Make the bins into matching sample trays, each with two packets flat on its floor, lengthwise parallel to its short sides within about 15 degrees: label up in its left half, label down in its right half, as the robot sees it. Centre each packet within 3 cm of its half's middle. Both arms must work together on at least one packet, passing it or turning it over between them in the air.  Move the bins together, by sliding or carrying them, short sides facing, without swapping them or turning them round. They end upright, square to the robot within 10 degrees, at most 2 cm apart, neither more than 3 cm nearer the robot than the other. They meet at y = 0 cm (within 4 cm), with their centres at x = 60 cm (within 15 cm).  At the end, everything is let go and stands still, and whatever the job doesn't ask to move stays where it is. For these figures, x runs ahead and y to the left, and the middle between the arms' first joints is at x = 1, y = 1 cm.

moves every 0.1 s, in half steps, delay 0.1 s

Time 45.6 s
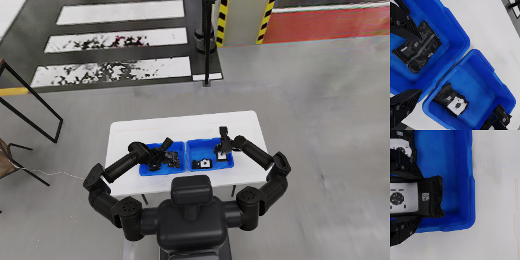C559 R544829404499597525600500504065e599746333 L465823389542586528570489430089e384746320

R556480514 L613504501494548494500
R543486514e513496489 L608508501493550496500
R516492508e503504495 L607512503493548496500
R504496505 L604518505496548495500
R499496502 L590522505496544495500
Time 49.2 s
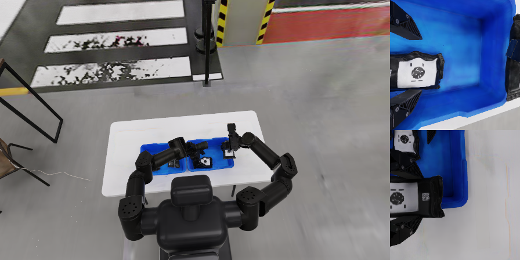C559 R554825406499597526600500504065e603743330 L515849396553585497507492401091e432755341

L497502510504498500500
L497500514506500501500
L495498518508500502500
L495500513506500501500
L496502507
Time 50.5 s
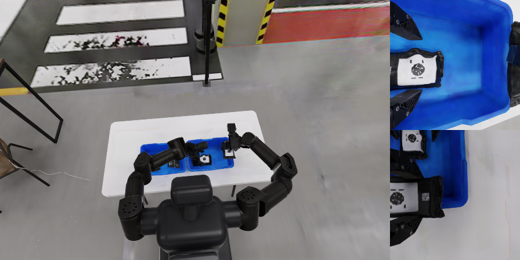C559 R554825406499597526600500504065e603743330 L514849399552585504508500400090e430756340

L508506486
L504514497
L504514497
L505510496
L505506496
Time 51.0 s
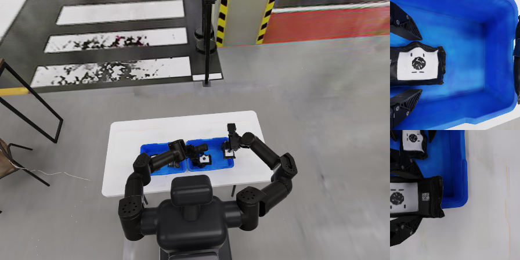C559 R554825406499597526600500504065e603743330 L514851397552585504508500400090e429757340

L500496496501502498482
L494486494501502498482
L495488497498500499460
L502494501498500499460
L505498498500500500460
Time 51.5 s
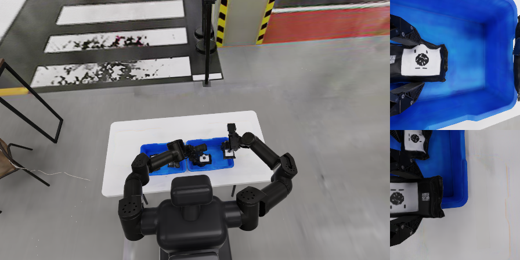C559 R554825406499597526600500504065e603743330 L513850397552585504508500400065e427757339

L503502495500500500460
L503502495500502500460
L501502494498502499460
L500502496
hold
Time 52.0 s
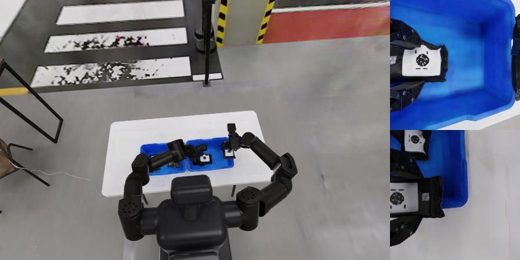C559 R554825406499597526600500504065e603743330 L513850397553585504507501400061e427757340

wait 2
L501494498
L501486498
L500458500
L500432509
L496402516502498496490
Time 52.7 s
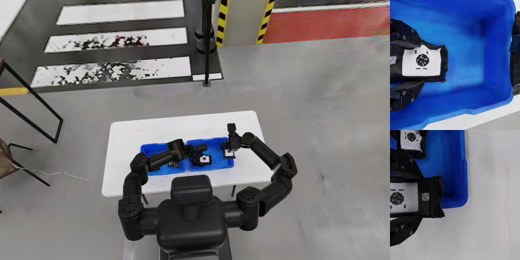C559 R554825406499597526600500504065e603743330 L512847395552586502507498400061e425755340

L490388515500496496490
L467396514493492487490
L454406514489488478490
R489500499 L421434512483478473490
R480502499 L414446508477476467490
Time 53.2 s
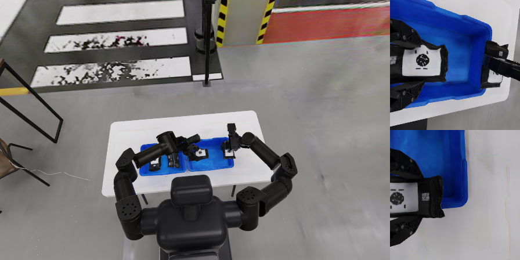C559 R554825406499597526600500504065e603743331 L504825396561580500515489402061e411748339

R456502497 L404460505472474467490e424520443
R442504494500498500490 L408458510473472465490e435520443
R421504492 L425460510473470465490
R413506492 L438464510473472465490
R404506492 L461464509473474465490
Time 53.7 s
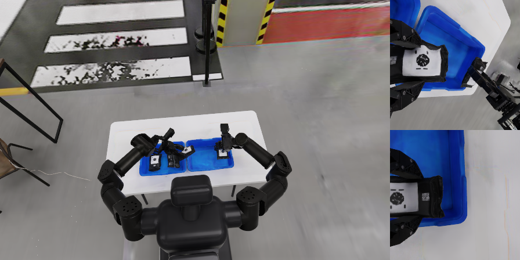C559 R541825406499596526600499504065e597747334 L483815396582557499528457414061e394752327

R406504493 L472466510475472466490
R406504493 L482466508475472466490
R408504494 L482470508472472467490
R413514492499498502490 L484470509472472467490
R418522492 L484468509472472467490
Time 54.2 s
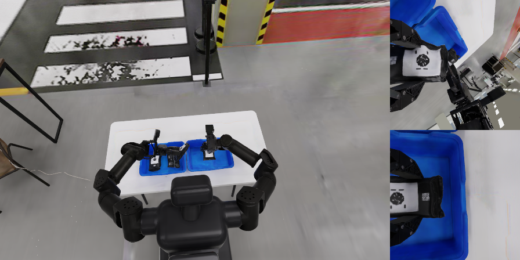C559 R518826405499597526600500505065e584753340 L479807395595530508528428436061e389756319

R435540495 L483470507472472467490
R445554493 L483470507472472467490
R466568491 L484472505472472467490
R480572491 L485468503474474468490
R494568494 L484468505474474468490
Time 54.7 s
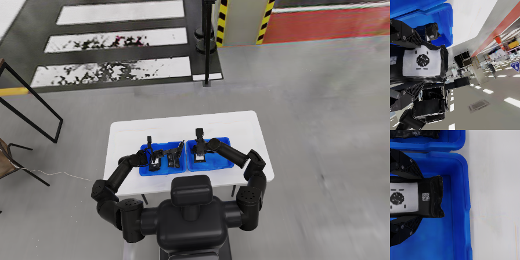C559 R504837404498596527600501506065e573758342 L476800396596505528515408464061e387762309

R500562496 L484468505472474467490e500530445
R503546495 L486470504472474467490e502530442
R503534495 L487466502473474465490
R499520497 L489470503478476470490
R501514498 L487474502479478475490
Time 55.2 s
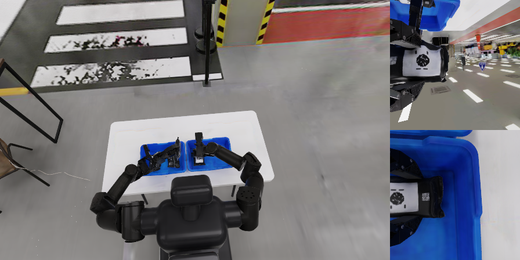C559 R503849404498597526600501506065e569761342 L473793396585487550490401491061e387768296

R501508498498498499521 L492480502486486484490
R502506496498498499521 L495484502492492489490
R501502498500500500519 L494488506498494495490
R501502498500500500508 L498492504
L498492504
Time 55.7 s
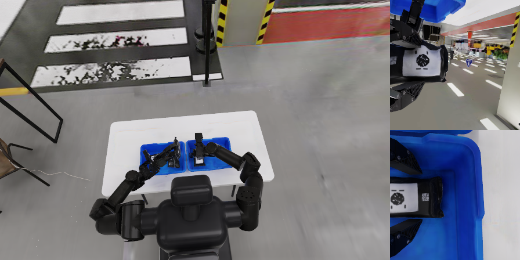C559 R503850404498597526600500506084e568761342 L472791396578483560479402499061e387770289

L497490505
L497490505
L497490505
L498492504
L498496504
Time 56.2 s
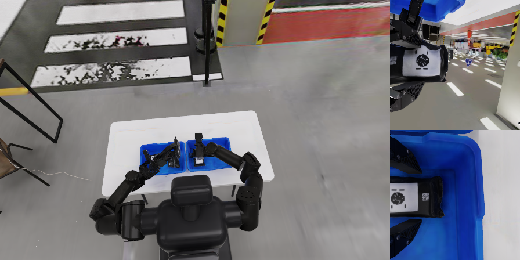C559 R503850404498597525600500506085e568761342 L472790396578483560479402499061e387770289

hold
hold
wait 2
R498490499
R499482497
R500460496502500505500
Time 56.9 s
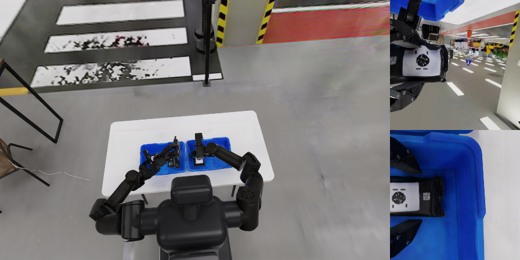C559 R503849403498597525600500507085e570761341 L471789397578482560479402498061e387770289

R501442494501502512500
R502426492498502524500
R501418489500500534500
R499418486500500543519
R491422479499502549519
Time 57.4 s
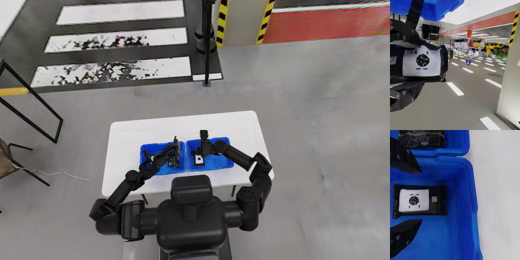C559 R503834400479595524598520507086e582758337 L471789397578482560479402498061e387770289

R482426474499502549516e565500446
R476428473499502549507e553502447
R470428468498502551500
R473430470498502551500
R470432471498502551500
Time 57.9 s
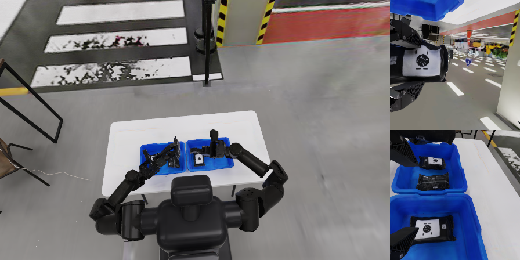C559 R495814393439576523578562505105e597757326 L471789397578482560479402498061e387770289

R472432472499502549500
R470432471499502549500
R471432469497500548500
R468438471498500546500
R468442476497502544500e495528468
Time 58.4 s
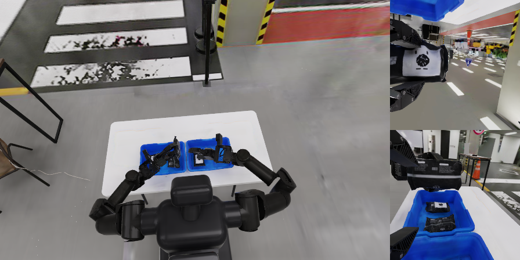C559 R486796385411541522543590504105e603758316 L471789397578482560479402498061e387770289

R458460485498502533500e479536480
R449474493498500524500
R443492506500500513500
R438506514
R440508515
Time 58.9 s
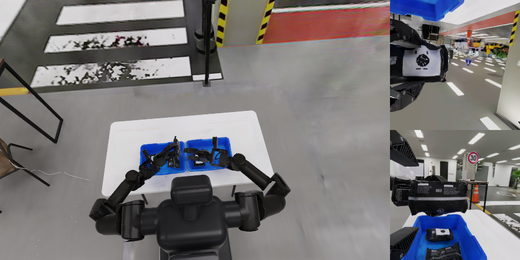C559 R475789383405521522522598503105e598765314 L471789397578482560479402498061e387770289

R445506514
R462504512
R475502509
R489500508500502500460
R495500504500500500460
